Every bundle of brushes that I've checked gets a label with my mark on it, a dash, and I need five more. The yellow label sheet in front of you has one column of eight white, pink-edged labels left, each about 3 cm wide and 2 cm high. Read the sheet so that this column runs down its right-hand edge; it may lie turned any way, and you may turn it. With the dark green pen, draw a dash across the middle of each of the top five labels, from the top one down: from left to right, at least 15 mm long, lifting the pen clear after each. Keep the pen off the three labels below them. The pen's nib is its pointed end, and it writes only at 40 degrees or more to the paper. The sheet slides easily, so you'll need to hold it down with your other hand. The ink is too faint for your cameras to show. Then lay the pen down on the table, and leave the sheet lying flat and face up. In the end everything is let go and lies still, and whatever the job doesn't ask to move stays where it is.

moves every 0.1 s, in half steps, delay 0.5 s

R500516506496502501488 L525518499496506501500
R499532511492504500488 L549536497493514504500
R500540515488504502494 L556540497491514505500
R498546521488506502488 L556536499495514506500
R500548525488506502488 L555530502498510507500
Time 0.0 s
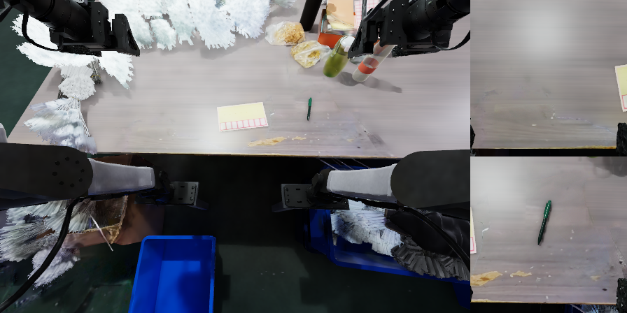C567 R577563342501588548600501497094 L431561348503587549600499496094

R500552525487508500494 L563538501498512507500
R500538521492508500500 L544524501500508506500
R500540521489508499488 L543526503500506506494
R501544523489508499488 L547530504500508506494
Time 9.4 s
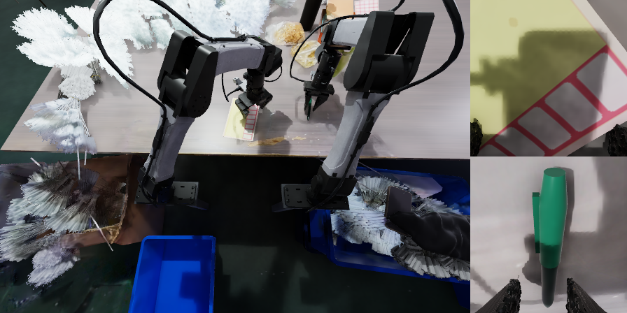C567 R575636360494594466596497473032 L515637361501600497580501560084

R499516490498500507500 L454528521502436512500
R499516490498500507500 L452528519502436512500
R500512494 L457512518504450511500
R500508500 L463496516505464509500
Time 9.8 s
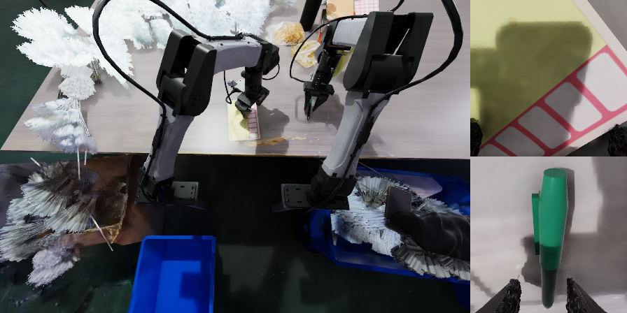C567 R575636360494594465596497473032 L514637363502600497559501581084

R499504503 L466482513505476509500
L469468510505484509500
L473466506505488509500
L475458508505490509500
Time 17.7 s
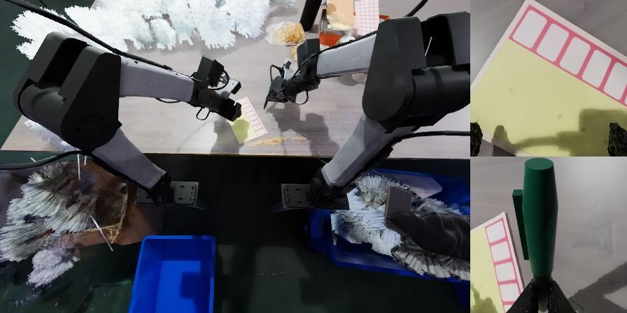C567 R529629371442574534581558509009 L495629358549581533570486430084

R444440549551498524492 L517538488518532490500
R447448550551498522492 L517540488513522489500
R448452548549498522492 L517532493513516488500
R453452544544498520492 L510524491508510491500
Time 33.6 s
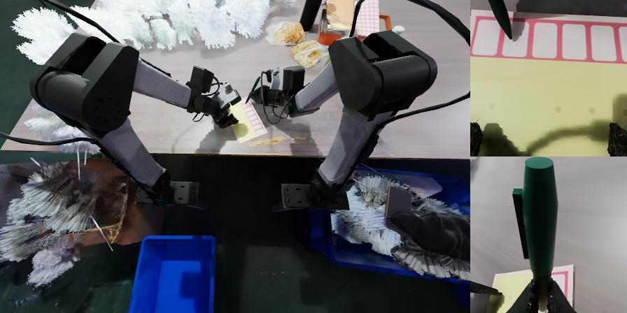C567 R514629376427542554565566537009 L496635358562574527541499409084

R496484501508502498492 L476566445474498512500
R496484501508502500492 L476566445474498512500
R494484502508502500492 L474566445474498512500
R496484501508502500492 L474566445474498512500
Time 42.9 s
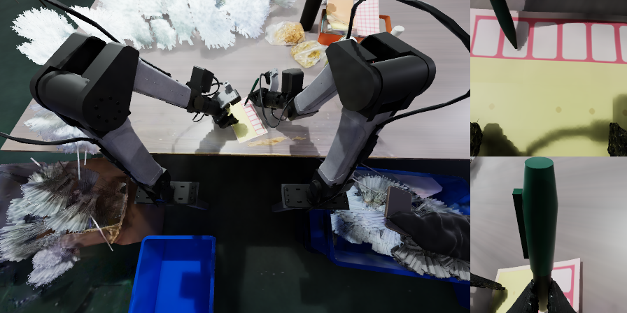C567 R514629375427541554565566538009 L496635358562574527541499409084

R526498517504510499492 L474566443474498512500
R526498517504510499492 L474566443474498512500
R524498518504512499492 L474566443474498512500
R524500518503512497492 L474566443474498512500
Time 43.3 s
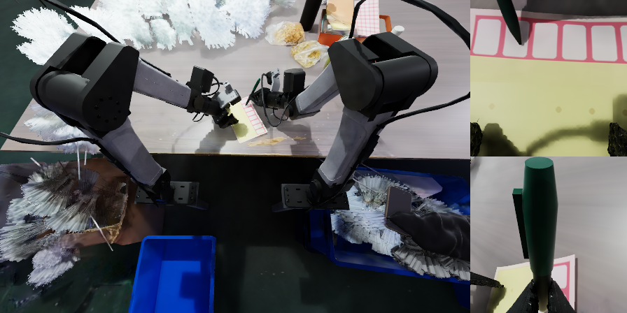C567 R515629375426541554564567537009 L496635358562574527541499409084

R524500518503512497492 L474566443474498512500
R524500518503512497492 L474566443474498512500
R522500518503512497492 L474566443474498512500
R522500518503512497492 L474566443474498512500
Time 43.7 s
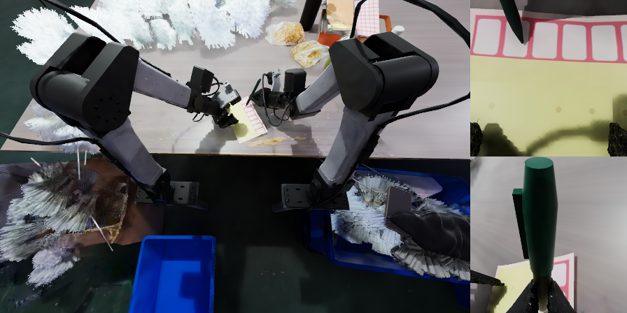C567 R515629374426541553564567537009 L496635358562574527541499409084

R522500518503512497492 L474566443474498512500
R522500518503512497492 L474566443474498512500
R522500518503512497492 L474566443474498512500
R522500516503512497492 L474566443474498512500
R527496519503512497492 L474566443474498512500
R530494522506514498492 L474566443474498512500
R530494522506514498492 L474566443474498512500
R522496518506512498492 L474566443474498512500
R514498512503508497492 L474566443474498512500
R509500510503506497492 L474566443474498512500
R507498510504506499492 L474566443474498512500
R507498510504506499492 L474566443475498514500
R507498510504506499492 L474566443475498514500
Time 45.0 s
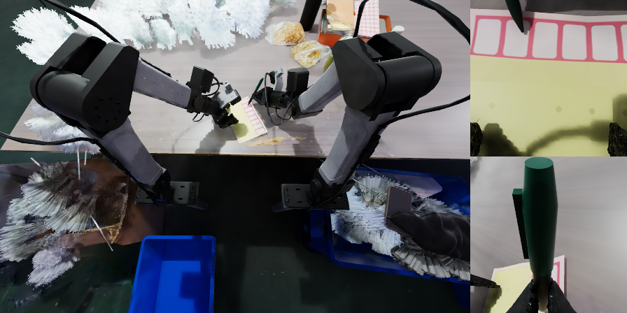C567 R518629376428541555565568535009 L496635358562573527541499409084

R507498510504506499492 L474566443474498512500
R507498510504506499492 L476566443474498512500
R507498508504506499492 L476566443474498512500
R507498508504506499492 L476566443474498512500
R507498508504506499492 L476566443474498512500
R505498509504506499492 L476566443474498512500
R505498509504506499492 L476566443474498512500
R505498509504506499492 L476566443474498512500
R504472511510504499492 L476566443474498512500
R503444516517504501492 L476566443474498512500
R503428516521504502492 L476566443474498512500
R495416512525500505492 L476566443474498512500
R474420491525490507492 L474566443474498512500
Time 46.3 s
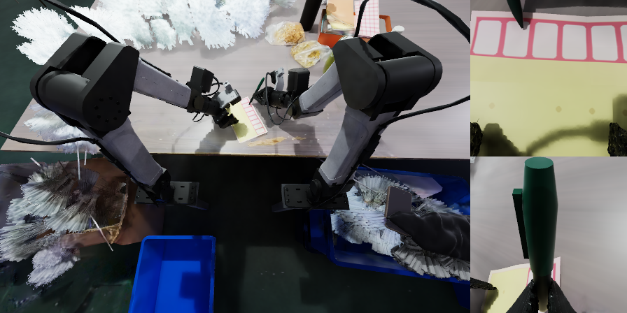C567 R518629376428542556566567534009 L496635358562573527541499409084

R461434475523484507492 L476566443474498512500
R454452460519480507492 L474566443474498512500
R449458457517480507492 L474566443474498512500
R448452468519480509492 L474566443474498512500
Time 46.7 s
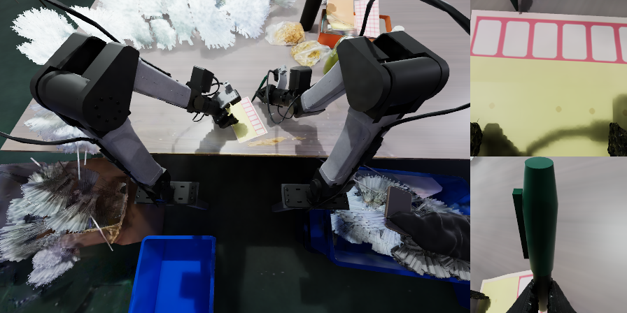C567 R522627379434542562570564531009 L496635358562573527541499409084

R452450481521482508492 L474566443474498512500
R459452490522482510492 L474566443475498514500
R462454493520484510492 L474566443475498514500
R462456493520484510492 L474566443474498512500
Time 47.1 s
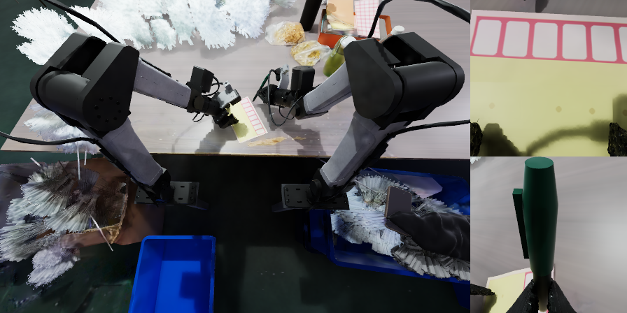C567 R521627374434544561571564531009 L496635358562573527541499409084

R463460495518484511492 L476566443474498512500
R461464495518484509492 L476566443474498512500
R463470495516484510492 L476566443474498512500
R463470495516484510492 L476566443474498512500
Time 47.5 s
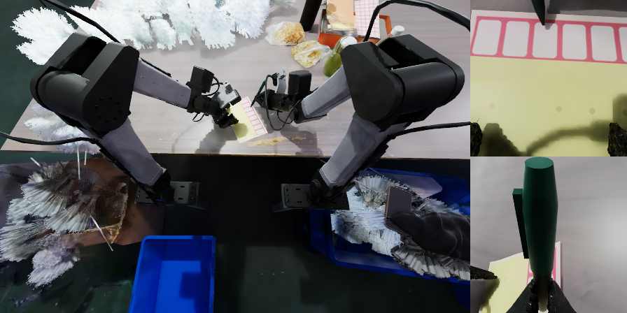C567 R520628371433545559571563531009 L496635358562573527541499409084

R463470497516484510492 L476566443474498512500
R463470497516484510492 L476566443474498512500
R463468497516484510492 L474566443474498512500
R463468497516484510492 L476566443474498512500
R463468497516484510492 L474566443474498512500
R468470497516486510492 L474566443474498512500
R475470500513488508492 L476566443474498512500
R484474501511492507492 L474566443474498512500
R492482500508496506492 L474566443474498512500
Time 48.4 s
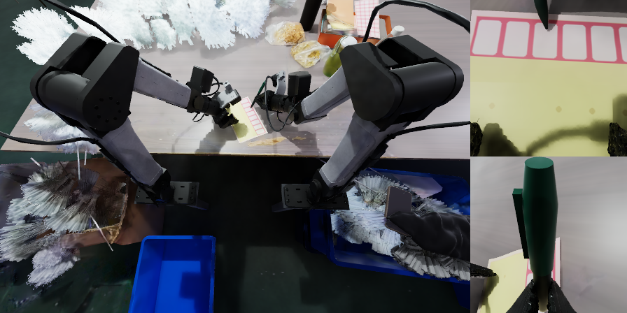C567 R519629371433545559571563531009 L496635358562573527541499409084

R496488501505498503492 L474566443474498512500
R498494501 L474566443475498514500
L474566443475498514500
L474566443474498512500
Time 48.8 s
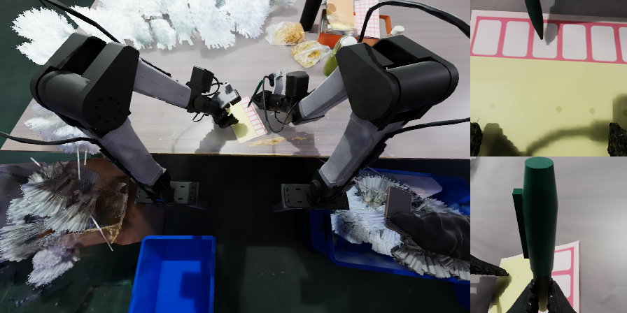C567 R516626370428540557567564539009 L496635358562573527541499409084

L476566443474498512500
R502506499 L476566443474498512500
R502510499 L474566443474498512500
R503512497496500499492 L476566443474498512500
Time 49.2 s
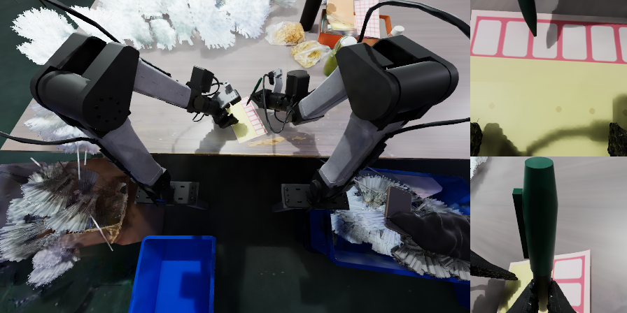C567 R515625371427538557565564541009 L496635358562573527541499409084

R503516497 L476566443474498512500
R503518497493500498492 L474566443474498512500
R503520497493500498492 L474566443474498512500
R503520497493500498492 L474566443474498512500
R503522495491500499492 L474566443474498512500
R503524495491500499492 L474566443474498512500
R505522494491500499492 L474566443475498514500
R505524494491502499492 L474566443475498514500
R505522496491502499492 L474566443474498512500
R505520496493502498492 L476566443474498512500
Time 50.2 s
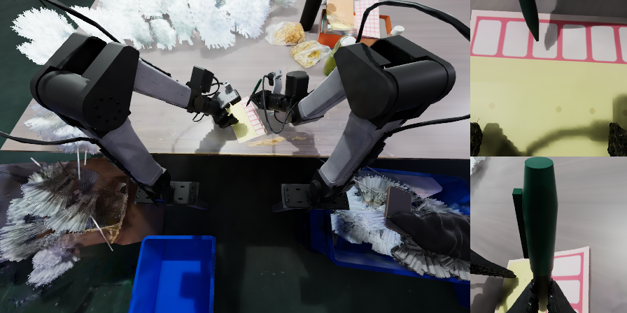C567 R515626370427539557566564540009 L496635358562573527541499409084

R503518497493502498492 L476566443474498512500
R503514497494502500492 L476566443474498512500
R503514497 L476566443474498512500
R503514497 L474566443474498512500
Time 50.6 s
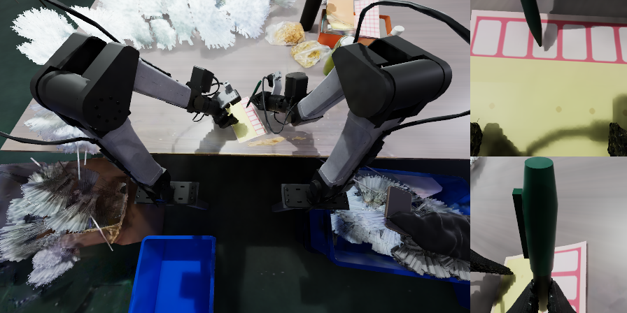C567 R515628370427540556566564539009 L496635358562573527541499409084

R504514499 L474566443474498512500
R504512499 L474566443474498512500
R500500500500500500492 L474566443474498512500
L474566443474498512500
L474566443474498512500
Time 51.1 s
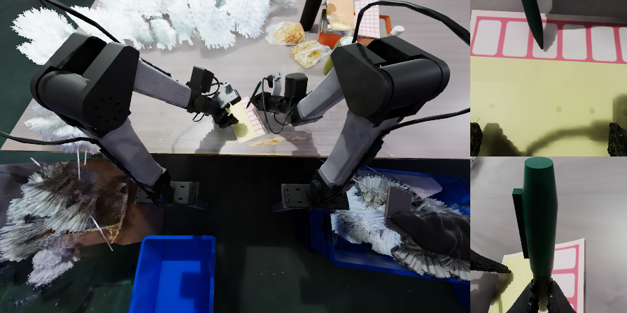C567 R515629370427541556566565539009 L496635358562573527541499409084

L474566443475498514500
R507504502498502501492 L474566443475498514500
R514506504 L474566443474498512500
R521506506496504501492 L476566443474498512500
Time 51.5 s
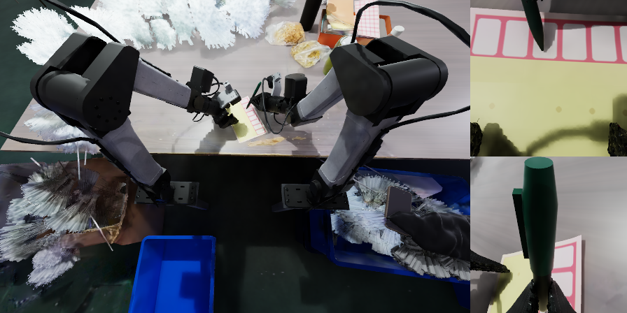C567 R515629370427541555565565538009 L496635358562573527541499409084

R523506505 L476566443474498512500
R525506507496506501492 L474566443474498512500
R526506509496506501492 L476566443474498512500
R526508509496506499492 L476566443474498512500
R523508507496506499492 L474566443474498512500
R521508506497506499492 L474566443474498512500
R518508505 L474566443474498512500
R516508503 L474566443474498512500
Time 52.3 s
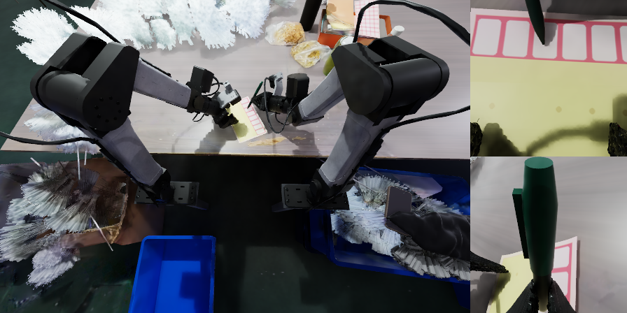C567 R517629370427540556565566537009 L496635358562573527541499409084

R516506503 L474566443475498514500
R513506502 L474566443475498514500
R511506503 L474566443474498512500
R511506501 L476566443474498512500
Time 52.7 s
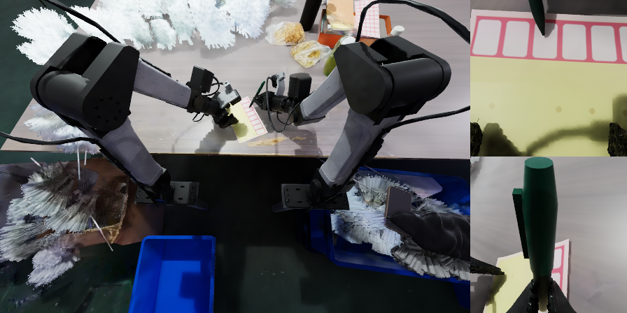C567 R518629371428540557565566536009 L496635358562573527541499409084

R511506501 L476566443474498512500
R511506501 L474566443474498512500
R506506500 L476566443474498512500
R504506499 L476566443474498512500
R501506496 L474566443474498512500
R499506498 L474566443474498512500
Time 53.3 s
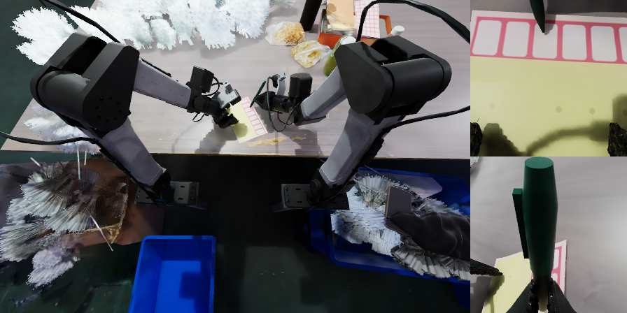C567 R519629371429540557566566536009 L496635358562573527541499409084

R499506498 L474566443474498512500
R499504498 L474566443474498512500
R499504498 L474566443475498514500
R499504498 L474566443475498514500
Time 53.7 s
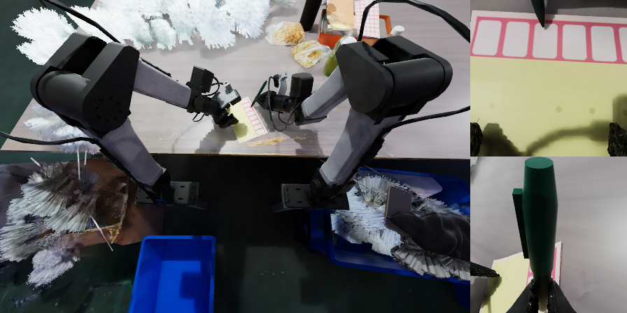C567 R520629372429540558566566535009 L496635358562573527541499409084

R501504497 L474566443474498512500
L476566443474498512500
L476566443474498512500
L474566443474498512500
L476566443474498512500
L476566443474498512500
L474566443474498512500
L474566443474498512500
L474566443474498512500
L474566443474498512500
R499484503503500501492 L474566443475498514500
R500464506509500501492 L474566443475498514500
R498450507511500503492 L474566443474498512500
R499438509516500503492 L476566443474498512500
R491440497518498503492 L476566443474498512500
R484440488521496502492 L474566443474498512500
R479446481521494502492 L474566443474498512500
R476446484521494502492 L476566443474498512500
R474448491521496502492 L474566443474498512500
R479452498521498502492 L474566443474498512500
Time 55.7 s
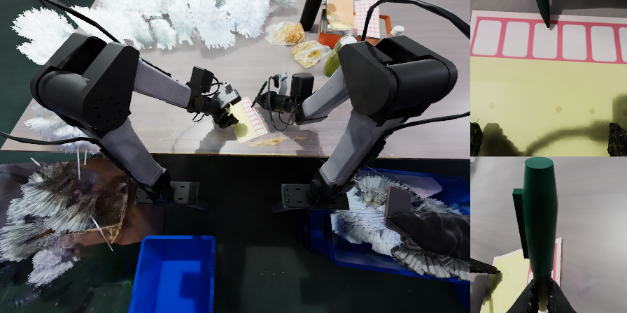C567 R521629370429542557567566534009 L496635358562573527541499409084

R485458507520498502492 L474566443474498512500
R487462511518500503492 L474566443475498514500
R487462511518498503492 L474566443475498514500
R487468511516498503492 L474566443474498512500
